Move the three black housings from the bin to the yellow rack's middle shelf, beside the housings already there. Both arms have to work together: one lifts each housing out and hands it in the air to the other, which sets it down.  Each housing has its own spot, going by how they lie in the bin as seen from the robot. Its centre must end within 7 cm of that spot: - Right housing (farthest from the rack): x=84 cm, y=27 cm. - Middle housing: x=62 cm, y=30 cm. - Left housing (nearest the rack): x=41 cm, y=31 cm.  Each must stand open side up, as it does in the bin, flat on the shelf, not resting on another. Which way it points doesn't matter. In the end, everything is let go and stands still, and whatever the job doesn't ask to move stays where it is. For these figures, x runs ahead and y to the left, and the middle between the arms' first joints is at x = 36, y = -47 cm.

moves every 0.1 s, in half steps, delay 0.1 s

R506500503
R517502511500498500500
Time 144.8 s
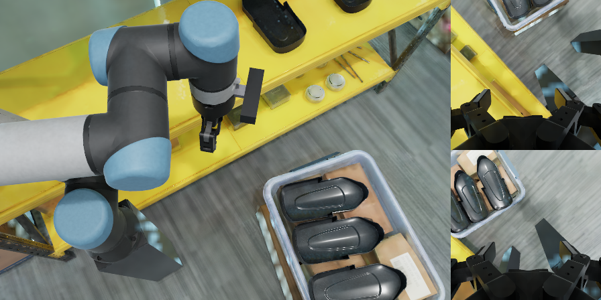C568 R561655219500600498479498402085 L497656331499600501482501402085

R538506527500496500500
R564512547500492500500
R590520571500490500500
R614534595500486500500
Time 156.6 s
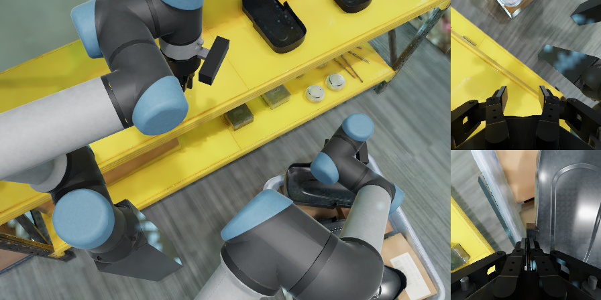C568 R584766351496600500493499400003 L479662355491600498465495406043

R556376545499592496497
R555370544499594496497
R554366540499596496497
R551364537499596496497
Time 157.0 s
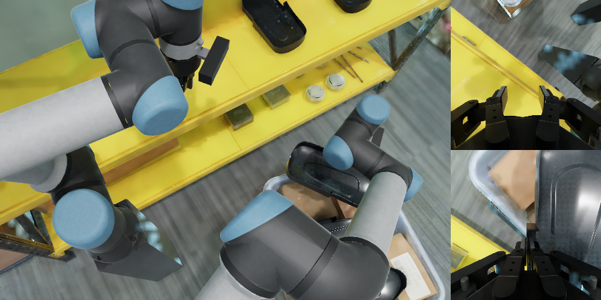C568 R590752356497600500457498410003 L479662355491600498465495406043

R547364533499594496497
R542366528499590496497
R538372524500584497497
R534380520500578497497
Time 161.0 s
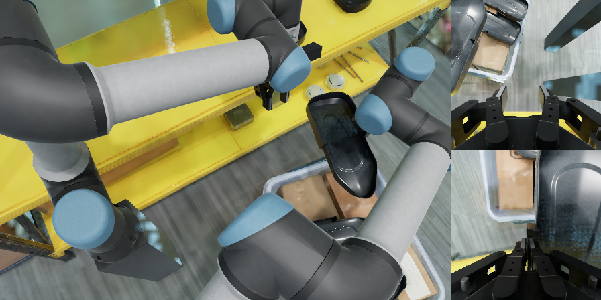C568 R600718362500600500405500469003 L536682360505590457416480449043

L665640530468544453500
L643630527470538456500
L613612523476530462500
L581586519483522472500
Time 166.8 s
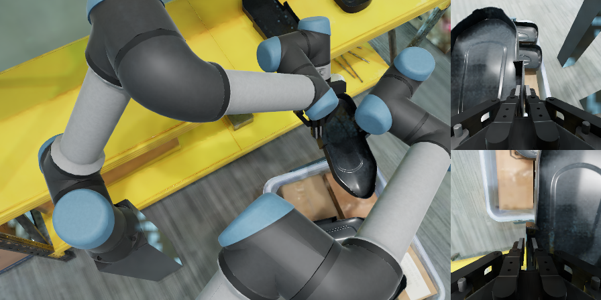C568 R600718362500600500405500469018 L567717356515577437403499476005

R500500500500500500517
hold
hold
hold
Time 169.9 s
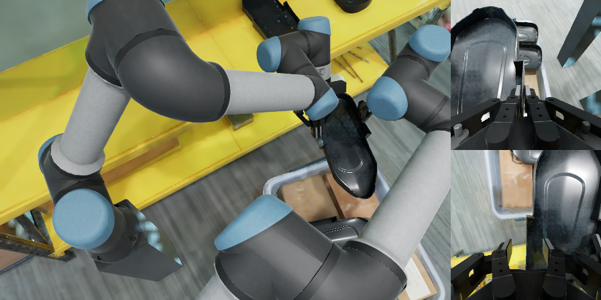C568 R600702363500600500405500469042 L567717356515577437403499476004

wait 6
L494502511
L479504541501496499496
L449508588504494499496
L411514643508490500496
L365520696510488501496
L381518667508490503496
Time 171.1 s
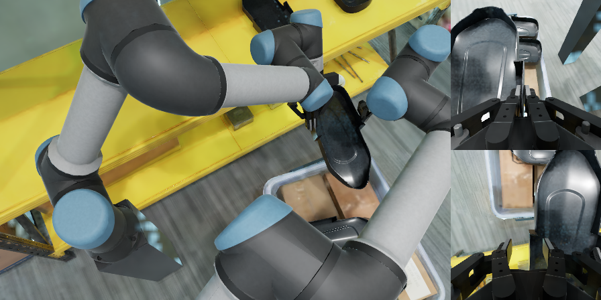C568 R600702363500600500405500469042 L562718365517578439403500474004

L338520698508488503496
L289522722510488504496
L321518681508490503496
L263518705508488503496
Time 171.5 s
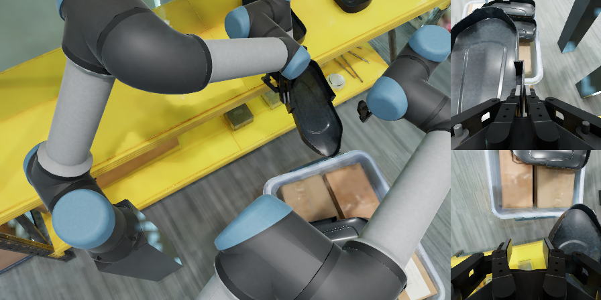C568 R600702363500600500405500469042 L543720389519580443405501470004

L317514648506492503496
L254516669506490506496
L305512624504492504496
L231512644503490506496
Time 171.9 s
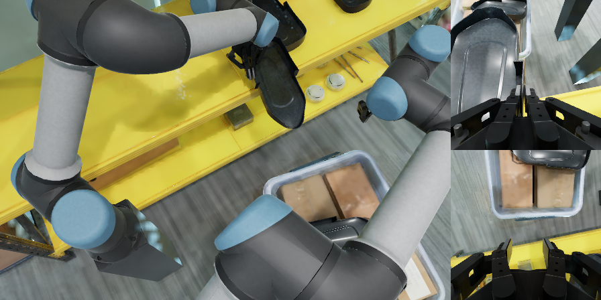C568 R600703363500600500405500469042 L518722410520582447406501466004

L288510604501492504496
L211510615501490504496
L272508583500492503496
L197506584499492504496
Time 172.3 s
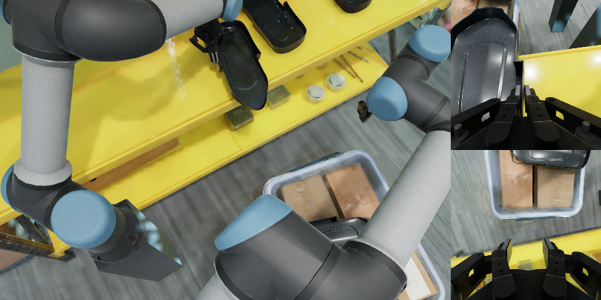C568 R600703363500600500405500469042 L489723425521583449407499462004

L264504558499494501496
L190502549496492501496
L260502531496494501496
L193500515494492500496
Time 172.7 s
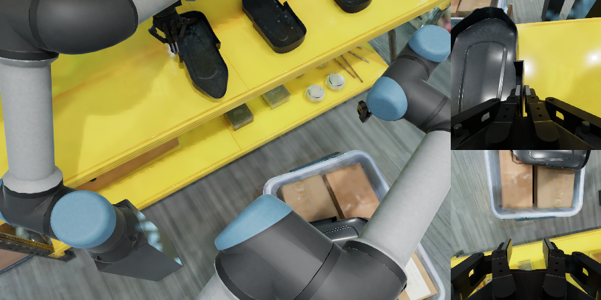C568 R600703363500600500405500469042 L457723434521583449409499459004

L264500504494494500496
L206496482493492499496
L277498480496494499496
L227494456493494496496
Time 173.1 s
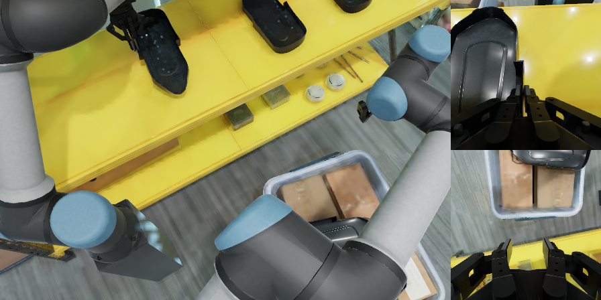C568 R600703363500600500405500469042 L425722435523582448410498457004

L292496461494496497496
L254492437493494496496
L234490415492494494496
L285492426492494494496
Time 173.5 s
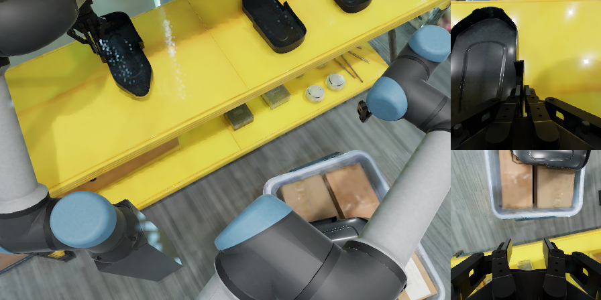C568 R600703363500600500405500469042 L396722430525581447411498455004

L281490411492494494496
L299490406492494491496
L321490408493496493496
L357492422494496494496
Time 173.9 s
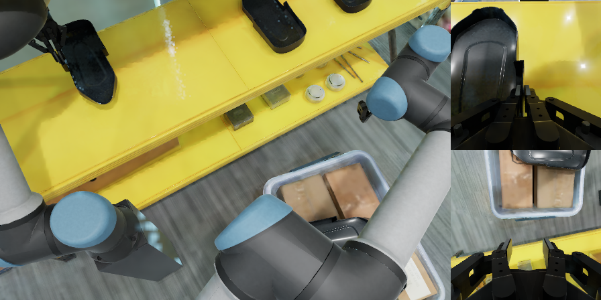C568 R600703363500600500405500469042 L369720421528579445412499453004

L405496445496498496496
L445498465
L472500480
L487502490
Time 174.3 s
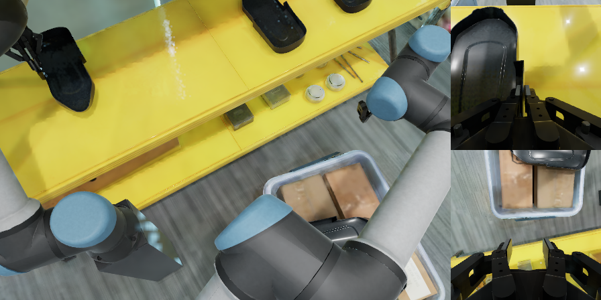C568 R600703363500600500405500469042 L356719413531577444412500452004

L494502494
L497504497
hold
hold
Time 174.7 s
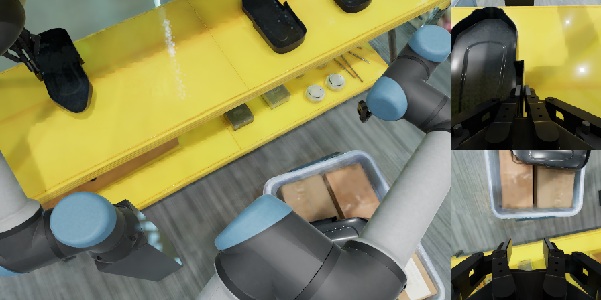C568 R600703363500600500405500469042 L355719412531577444412500452004

hold
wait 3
R500504497
R503514494500494500500
R504528490500488500500
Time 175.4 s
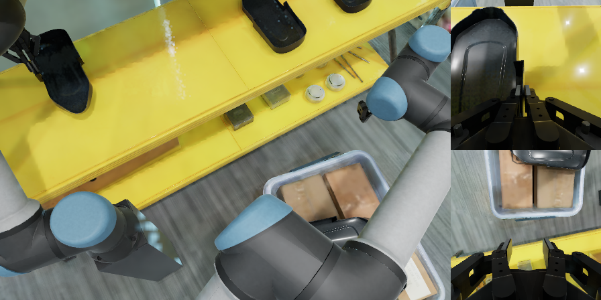C568 R600703362500600500405500469042 L355720412531577444412500452004

R509544486500478500500
R510562479500468500500
R513578470500458500500
R513596462500450500500
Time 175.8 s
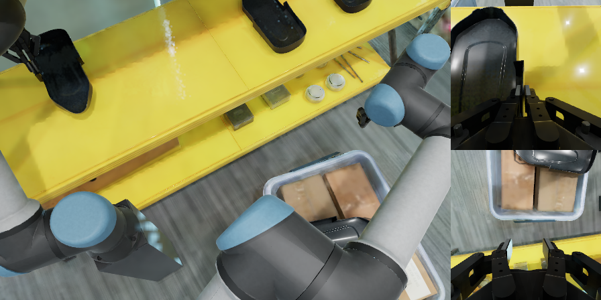C568 R601709361500600499408500462042 L355720412531577444412500452004

R511608452501442499500
R509620443501436499500
R503628432501430499500
R497634424501426499500
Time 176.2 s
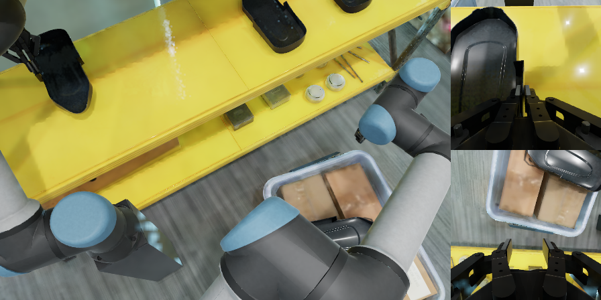C568 R602722355500600499419499442042 L355720412531577444412500452004

R490638414501422499500
R485638405501420499500
R478636398501418499500
R469632392501418499500
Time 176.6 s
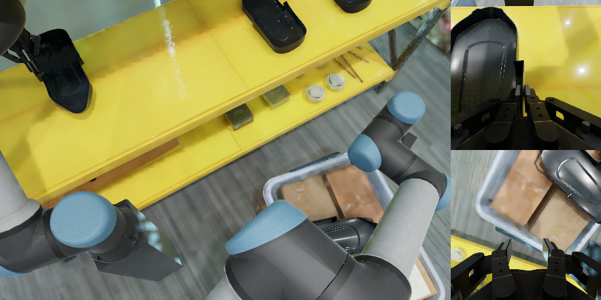C568 R601739345500600499441499419042 L355720412531577444413500452004

R463624390500418500500
R456616388500420500500
R452606390500422500500
R449594392501426499500
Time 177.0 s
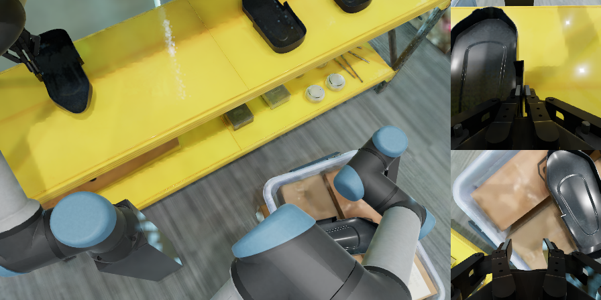C568 R597756332499600499471499404042 L355720412531577444413500452004

R448582397501432499500
R449570404501438499500
R453558414501444499500
R458546426501454499500
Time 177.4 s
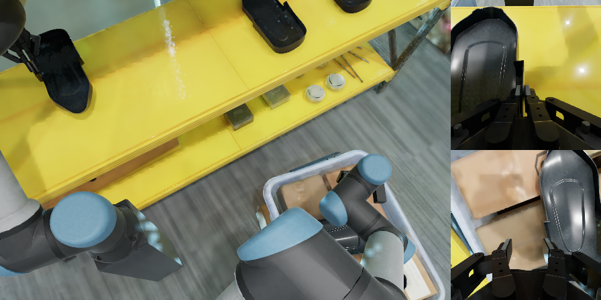C568 R590767320500600499500499400042 L355720412531577444413500452004

R466534441501462499500
R475522458501472499500
R484510473501482499500
R492504486501490499500
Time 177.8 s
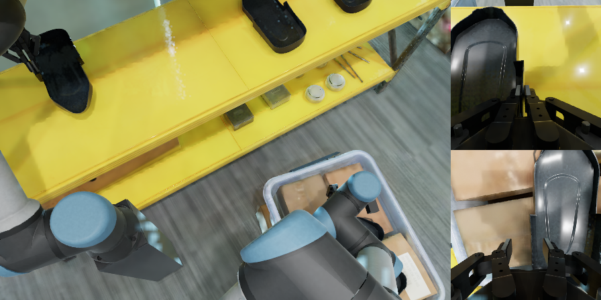C568 R586772312500600499517500401042 L355720412531577444413500452004

R497498494
R501496499
R501494501
R503494503
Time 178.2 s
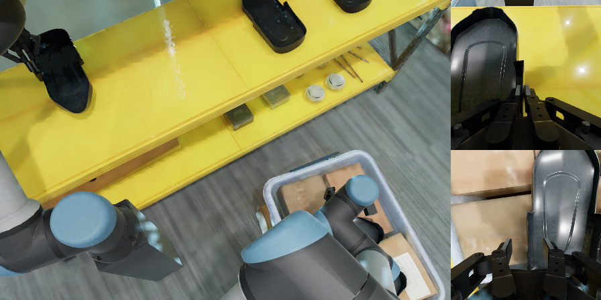C568 R585773310500600500520500402042 L355719412531577444413500452004

R503494503
R501494501
hold
hold
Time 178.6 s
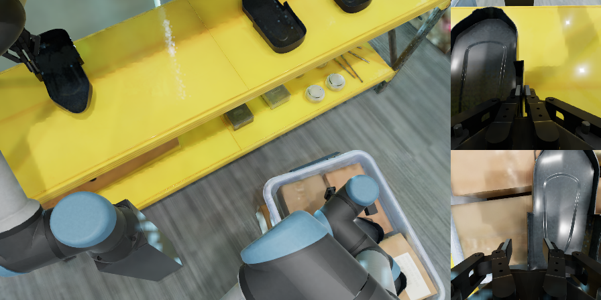C568 R585773311500600500520500402042 L355719412531577444413500452004

hold
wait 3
R503514500499500504500 L500510500
R508524500497500508500 L500522500
R511536500496498510500 L499532499
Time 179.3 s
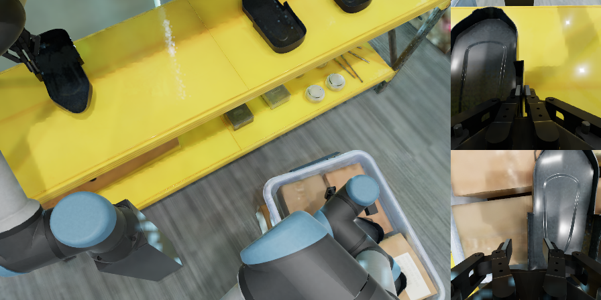C568 R585772311500600500520500402042 L355720412531577444413500452004

R514544500496498513500 L500542497
R513542501494498511500 L500542497
R510544501496498510500 L500544497
R508546500497500508500 L500546497
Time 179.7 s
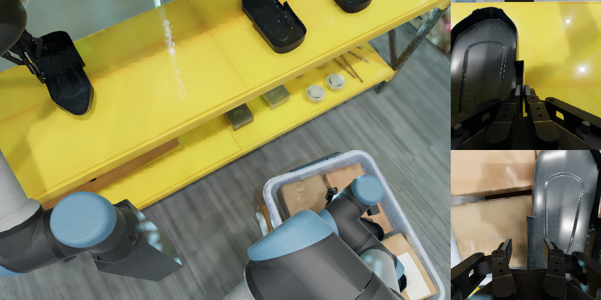C568 R587776311496600499521499402042 L355723412531577444413500452004

R506550500497500508500 L500550497
R504552499497500506500 L499552496
R504548499497500506500 L500548494
R501550499 L500548494
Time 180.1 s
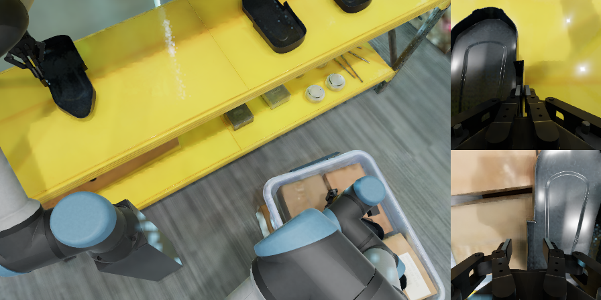C568 R588781311493600498521499402042 L355728412531577444413500452004

R499550499 L500548494
R497546497 L499544496499498499496
R496546499 L499544496
R496544499 L499544496
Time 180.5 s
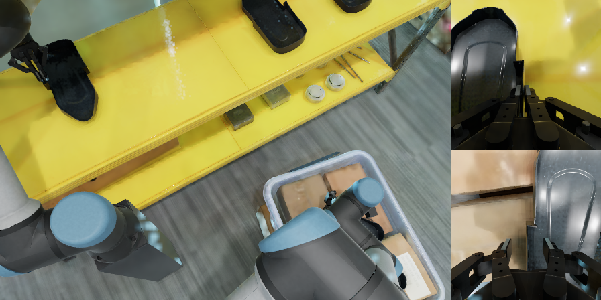C568 R588787311491600497521499402042 L355732412531577444413500452004

R497534500 L499536496
R497526500 L499528496
R499516501500500500460 L499520496499500499538
R500512500500500500460 L499514496499500499538
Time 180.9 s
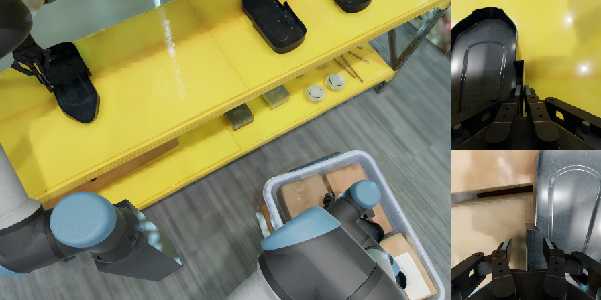C568 R587790310491600497521499402042 L355736412531577444413500451004

R500508500500500500460 L499510496499500499538
R500506500 L499506496500500500538
R499506501500500500466 L497502497500500500528
R499504501500500500481 L499498499500500500513
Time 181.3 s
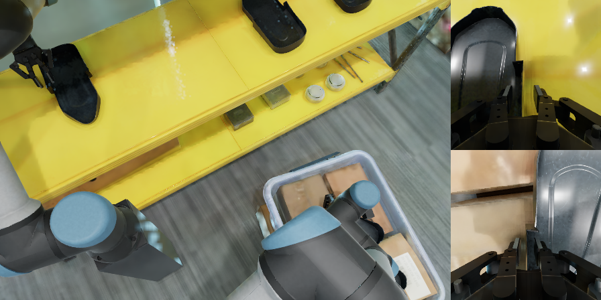C568 R587791310491600497521499402012 L355738412532577444413500451036

R500502500500500500495
hold
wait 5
R500492500 L497486506
R500484500 L496476510
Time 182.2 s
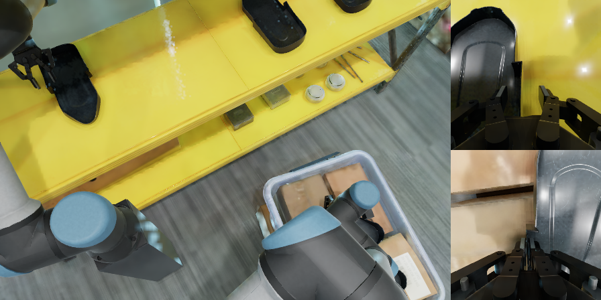C568 R587792310491600497521499402004 L355738411532576444413500451043

R500476500 L494466514
R500468500 L491460517
R500470500 L491462514
R500464500 L490460516
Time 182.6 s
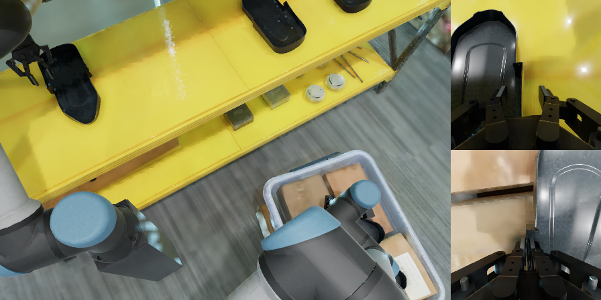C568 R587790310491600497521499402004 L354734413532576444413500451043

R500460500 L490460516
R500454500 L489458517
R500450500 L490456518
R500448500 L489454520
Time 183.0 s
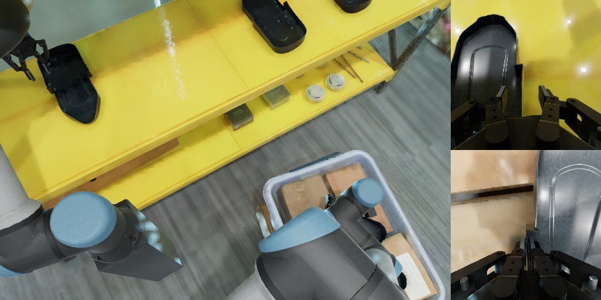C568 R587786310491600497521499402004 L353730414532576444413500451043

R500454500 L490460516
R500454500 L490460516
R500452500 L489458517
R500452500 L489458517
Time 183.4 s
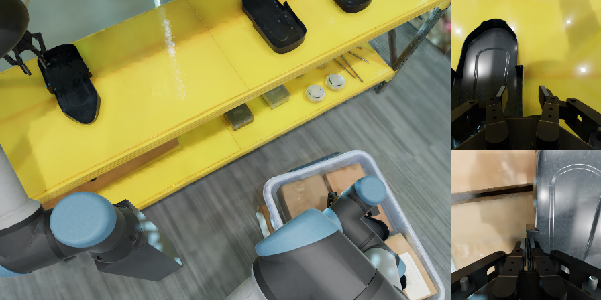C568 R587781310491600497521499402004 L352725416532576444413500451043

R500460500 L491466514
R500470500 L494478508
R500480500 L496488504
R500488500 L497494503
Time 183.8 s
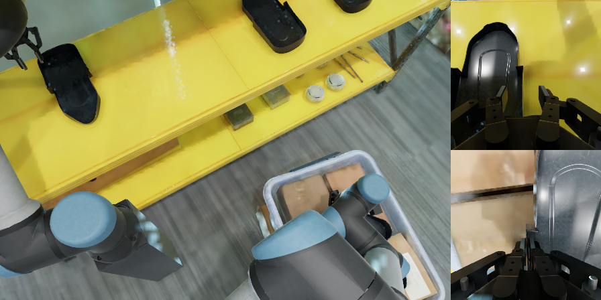C568 R587777310491600497521499402004 L351721418532576444413500451043

R500492500
R500494500
R500496500
hold
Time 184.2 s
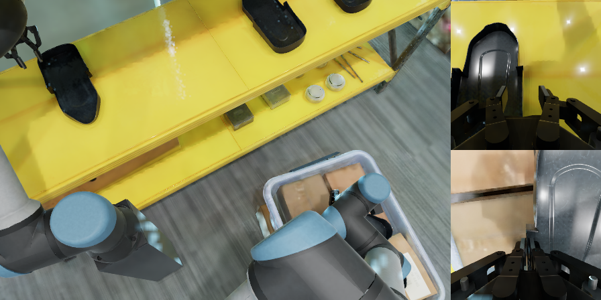C568 R587775310491600497521499402004 L351720419532577444413500451043

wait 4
R500500503
R504496510500506500496
R511490520499512499496
R518480533499522499496
R525470548497532497496
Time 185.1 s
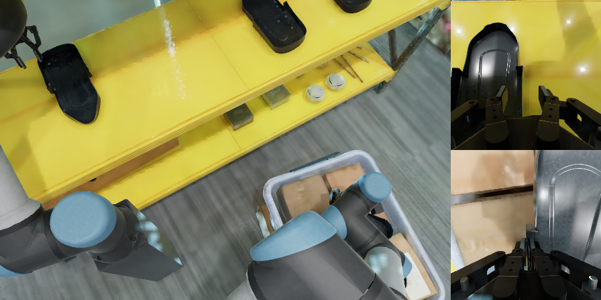C568 R588774311491600497519499402004 L351720419532577444413500451043

R532462561497542497496
R537452574496550496496
R539442582496558496496
R542432591497564494496
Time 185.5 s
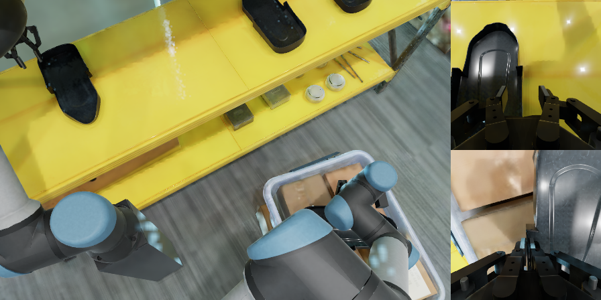C568 R591770318492600497503497400004 L351720419532577444413500451043

R541422598496570493496
R541414603496574493496
R538406606496578493496
R534398608497582494496
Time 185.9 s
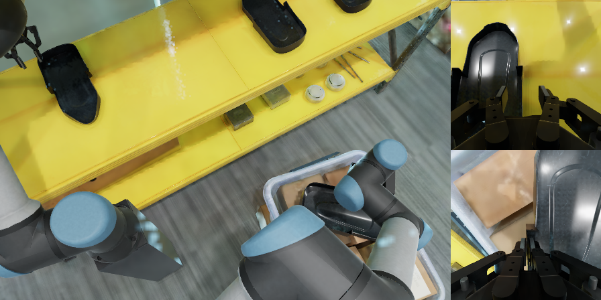C568 R596760329494600498475496403004 L351720419532577444413500451043

R527392606497584494496
R522388605497584494496
R517386599499582493496
R511386593500580494496
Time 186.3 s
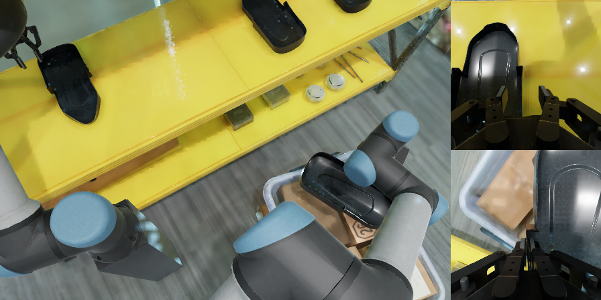C568 R600747342496600498444496417004 L351720419532576444413500451043

R505388588500578494496
R501392581500574494496
R497398574499570496496
R494406565500562497496
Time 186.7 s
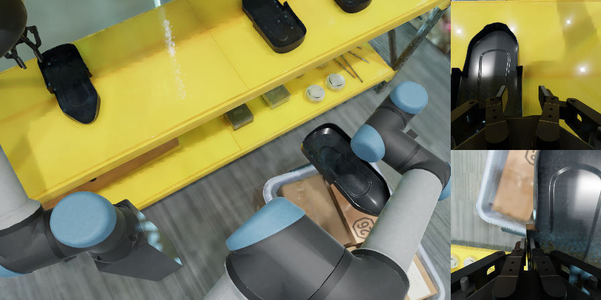C568 R601733353498600499420498440004 L351720419532576444413500451043

R493416555500556497496
R491428545500546497496
R493444535500538497496
R494460525501528499496
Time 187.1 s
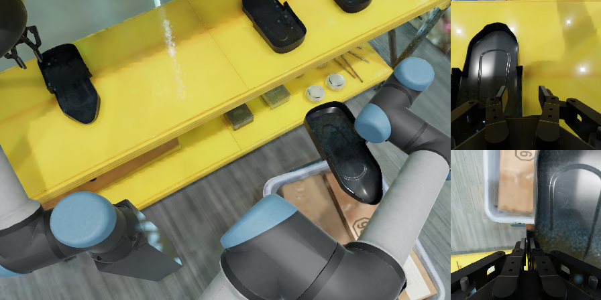C568 R600722360499600500408499461004 L351720419532576444413500451043

R496478516500518500496
R499490510500510500496
R500498506
hold
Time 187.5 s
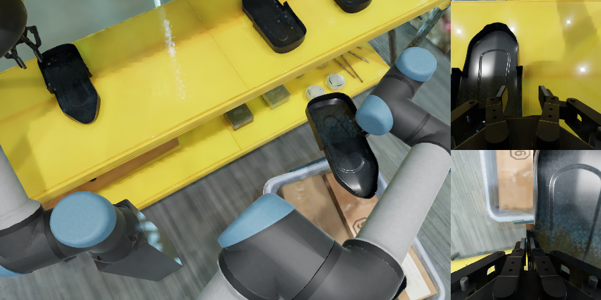C568 R600718362500600500405500469004 L351720419532576444413500451043

R500504503
R499504501
R499504501
hold
